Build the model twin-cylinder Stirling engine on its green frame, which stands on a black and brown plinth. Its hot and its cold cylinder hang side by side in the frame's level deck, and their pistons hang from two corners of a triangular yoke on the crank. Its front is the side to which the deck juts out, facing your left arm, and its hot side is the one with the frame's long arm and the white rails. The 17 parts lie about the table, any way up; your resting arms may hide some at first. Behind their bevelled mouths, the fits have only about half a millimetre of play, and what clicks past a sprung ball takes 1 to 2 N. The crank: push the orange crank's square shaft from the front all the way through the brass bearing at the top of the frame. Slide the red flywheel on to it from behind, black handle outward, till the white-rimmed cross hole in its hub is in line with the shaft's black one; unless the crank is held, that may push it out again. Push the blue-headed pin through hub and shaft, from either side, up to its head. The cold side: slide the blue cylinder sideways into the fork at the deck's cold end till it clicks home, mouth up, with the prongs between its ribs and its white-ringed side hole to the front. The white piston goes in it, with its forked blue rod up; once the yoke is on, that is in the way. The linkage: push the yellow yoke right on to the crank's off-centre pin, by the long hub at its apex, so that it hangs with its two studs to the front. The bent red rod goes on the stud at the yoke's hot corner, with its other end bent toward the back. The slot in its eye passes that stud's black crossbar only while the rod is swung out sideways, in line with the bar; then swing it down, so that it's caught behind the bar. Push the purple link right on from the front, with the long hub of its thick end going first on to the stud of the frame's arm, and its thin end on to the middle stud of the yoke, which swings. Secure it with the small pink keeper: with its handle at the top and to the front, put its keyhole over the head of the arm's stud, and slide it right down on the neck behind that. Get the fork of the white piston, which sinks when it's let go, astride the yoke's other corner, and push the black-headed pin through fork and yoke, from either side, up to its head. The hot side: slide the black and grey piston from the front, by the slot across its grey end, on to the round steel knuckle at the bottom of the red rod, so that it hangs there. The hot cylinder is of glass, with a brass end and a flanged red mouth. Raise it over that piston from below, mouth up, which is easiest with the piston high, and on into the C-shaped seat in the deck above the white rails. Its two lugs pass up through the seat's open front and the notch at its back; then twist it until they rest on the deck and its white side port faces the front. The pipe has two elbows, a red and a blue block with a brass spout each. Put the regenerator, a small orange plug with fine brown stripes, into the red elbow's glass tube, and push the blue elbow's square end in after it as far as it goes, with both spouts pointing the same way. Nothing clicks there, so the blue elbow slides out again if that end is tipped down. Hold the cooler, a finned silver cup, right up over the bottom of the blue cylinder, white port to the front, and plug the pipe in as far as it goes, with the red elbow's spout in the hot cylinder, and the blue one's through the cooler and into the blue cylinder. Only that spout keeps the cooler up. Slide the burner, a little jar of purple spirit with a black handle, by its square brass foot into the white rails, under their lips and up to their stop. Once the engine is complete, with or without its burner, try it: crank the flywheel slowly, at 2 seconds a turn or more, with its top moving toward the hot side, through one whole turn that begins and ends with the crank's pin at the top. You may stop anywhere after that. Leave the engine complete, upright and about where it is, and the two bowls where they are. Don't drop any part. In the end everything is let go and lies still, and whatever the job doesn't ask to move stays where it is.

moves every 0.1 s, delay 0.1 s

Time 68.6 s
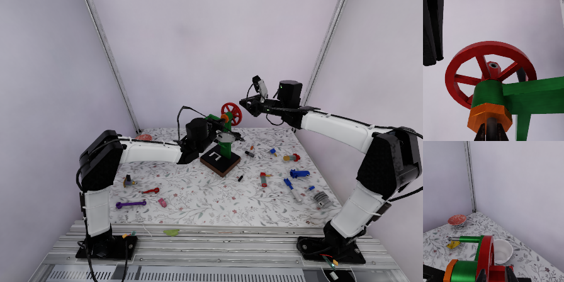C540 R529576407422512561562501579013 L513593397552499586493600506009

R506530526502500498495 L503500502501503500492
R497524519504499499500 L503500502501503500492
R494515513505499500500 L504500502501503500492
R496508507505499500500 L504500501501503500492
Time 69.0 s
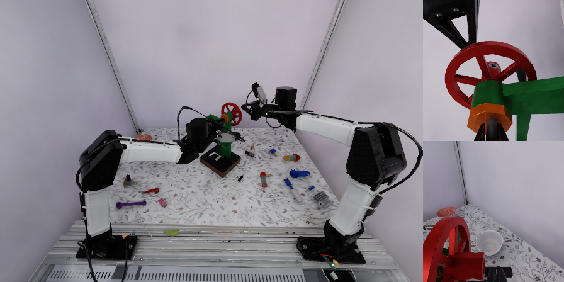C540 R532586414424516563564502577001 L513593397552499586493600506009

R495509505504499500500 L503500501
R495511505504499500500 L502500502
R495513506503499500500 L502500502
R495516506 L502500502
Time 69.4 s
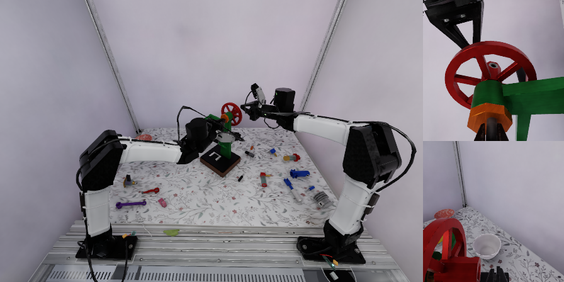C540 R531587416424514563564500577001 L513593397552499585493600506009

R495516505 L503500501
R495514504 L502500501
R494513504 L502500502
R495512503 L502500502
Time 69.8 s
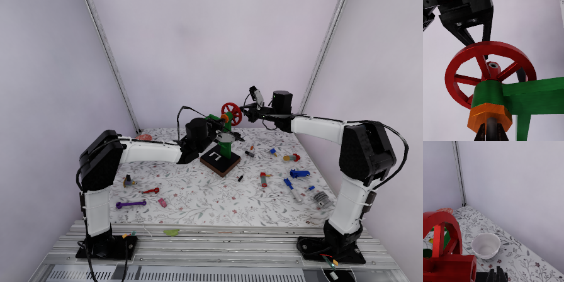C540 R530590418423513563563500577001 L513593397552499585493600506009

R496510502 L502500501
R498508501 L502500501
R498506501 L502500502
R498507501 L502500502
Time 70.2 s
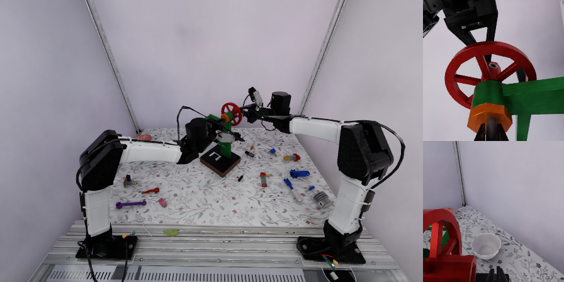C540 R529591418423513563563500578001 L513593397552499585493600506009

R498507501 L502500501
R498507501 L502500501
R499505500 L502500501
L502500501
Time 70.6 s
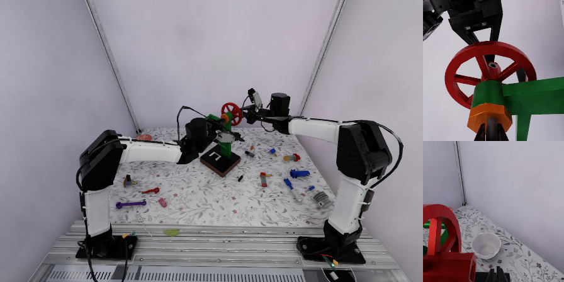C540 R529593418423513562563499578001 L513593397552499585493600506009

L502500502
L502500501
L502500502
L503500501
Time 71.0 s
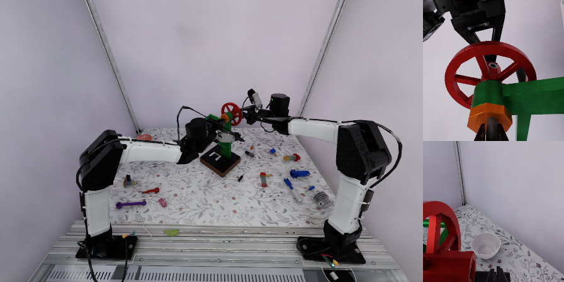C540 R529593418423513562563499578001 L513593397552499585493600506009

L502500502
R498499498 L502500501
R496500496 L502500501
R495499494 L503500501
R495498493 L502500502
R496495494 L502500502
R497492494 L502500501
